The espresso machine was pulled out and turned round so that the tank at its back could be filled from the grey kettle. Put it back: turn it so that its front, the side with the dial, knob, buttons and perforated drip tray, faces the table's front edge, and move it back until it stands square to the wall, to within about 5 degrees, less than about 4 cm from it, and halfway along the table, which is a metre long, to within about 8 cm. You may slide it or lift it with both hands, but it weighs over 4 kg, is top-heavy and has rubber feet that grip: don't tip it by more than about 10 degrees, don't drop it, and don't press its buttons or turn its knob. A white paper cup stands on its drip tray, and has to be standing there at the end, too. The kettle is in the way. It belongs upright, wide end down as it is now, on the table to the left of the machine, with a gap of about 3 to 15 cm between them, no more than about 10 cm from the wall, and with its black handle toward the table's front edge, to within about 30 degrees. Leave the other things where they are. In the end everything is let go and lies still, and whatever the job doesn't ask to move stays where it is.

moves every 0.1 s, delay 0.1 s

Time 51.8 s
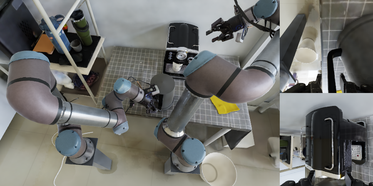C560 R595670432433573513571569486060 L525729352565576497514492599033

L500499501500500500471
L500498500500500500485
L500495500501500500485
L500492500501500500485
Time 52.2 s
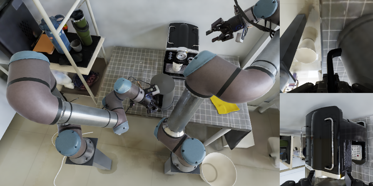C560 R595670432433573513571569486060 L525729352565576497514492599015

L499481502
L498472505
L497471507
L496473509
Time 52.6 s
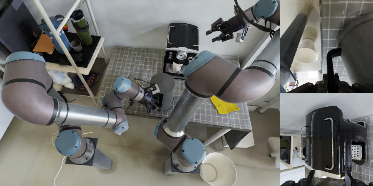C560 R595670432433573513571569486060 L525726352564577497514492599015

L497481507
L498487505
L499492503
L500495502
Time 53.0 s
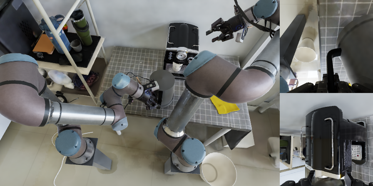C560 R595670432433573513571569486060 L524721354564577497514492599015

L500497501
L500498501
hold
hold
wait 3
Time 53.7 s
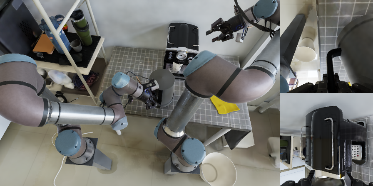C560 R595670432433573513571569486060 L524720354565576498514491599015

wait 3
L498498503
L496496506
L489492516
L484487525
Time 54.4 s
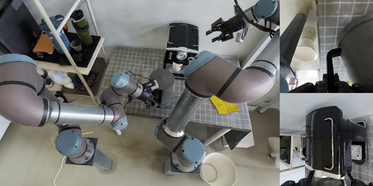C560 R595670432433573513571569486060 L524720355565576498514491599015

L474486540
L466486552
L458488563
L453490570500499500490
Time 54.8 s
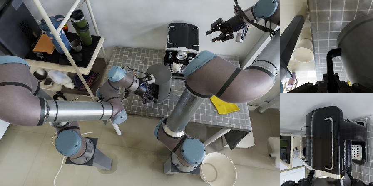C560 R595670432433573513571569486060 L518717363565576498514491599015

L453492576
L454495579
L461497584
L468500587
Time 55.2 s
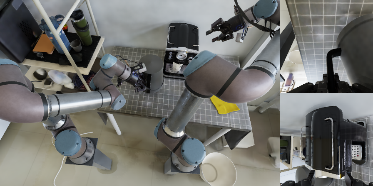C560 R595670432433573513571569486060 L507715381565576498513491599015

L474502590
L479503592
L481505593
L482506593
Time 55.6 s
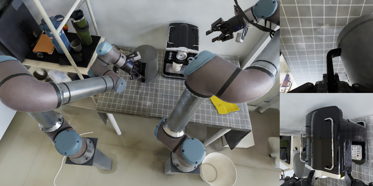C560 R595670432433573513571569486060 L501715402565576498513491599015

L483510589
L484513584
L487518572
L489523562
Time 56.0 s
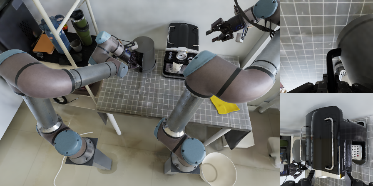C560 R595670432433573513571569486060 L497717424565576498513491599015

L492526546
L494528533
L496527520
L498525511
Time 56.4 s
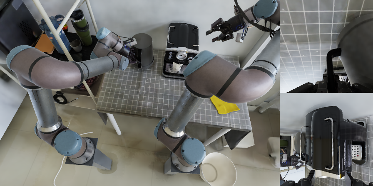C560 R595670432433573513571569486060 L495723436564576498513491599015

L499520506
L500516503
L500511501
L500508500
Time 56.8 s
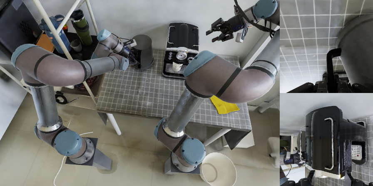C560 R595670432433573513571569486060 L495728438565576498513491599015

L500505500
L500503500
hold
hold
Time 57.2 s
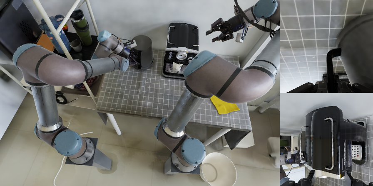C560 R595670432433573513571569486060 L495729438565576498513491599015

hold
hold
L499501499499500500514
L499501499499500500513
L499502499499500500522
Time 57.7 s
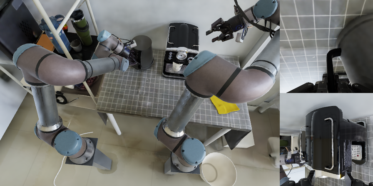C560 R595670432433573513571569486060 L495729438565576498513491599015

L499502499499500501522
L496499500499500501522
L493496501500500500508
L484489503500500500505
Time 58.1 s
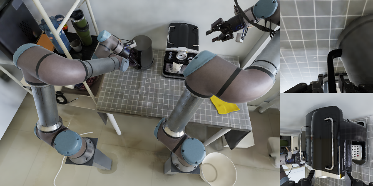C560 R595670432433573513571569486060 L494730438565576498513492599035

L475482505
L469473495
L466467484
L470466473
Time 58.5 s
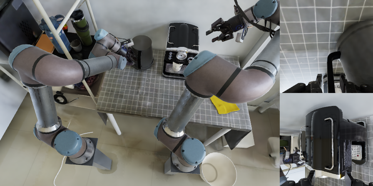C560 R595670432433573513571569486060 L489727438565576497513492599037

L475468465
L482473465
L488477467
L492483473
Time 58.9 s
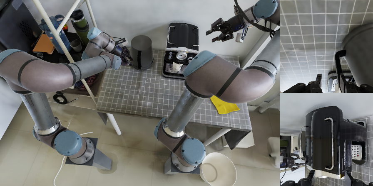C560 R595670432433573513571569486060 L483719431565576498513492599037

L495487479
L497491486
L498495492
L499497495
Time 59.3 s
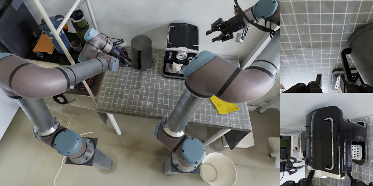C560 R595670432433573513571569486060 L481716426565576498513492599037

L500498498
L500498499
hold
hold
hold
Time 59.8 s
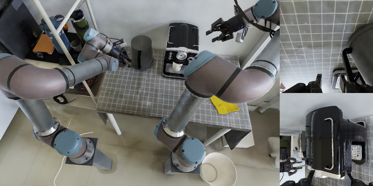C560 R595670432433573513571569486060 L481715425565576498513492599037

hold
hold
hold
hold
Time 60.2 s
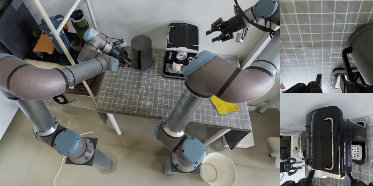C560 R595670432433573513571569486060 L481715425565576498513492599037

hold
hold
hold
hold
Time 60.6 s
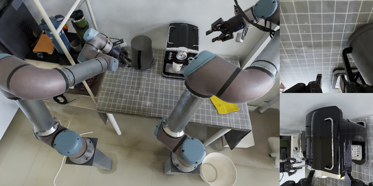C560 R595670432433573513571569486060 L481715425565576498513492599037

hold
hold
hold
hold
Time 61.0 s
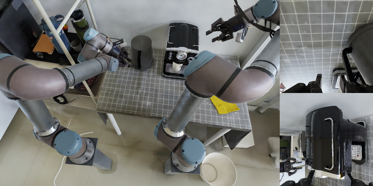C560 R595670432433573513571569486060 L481715425565576498513492599037

done
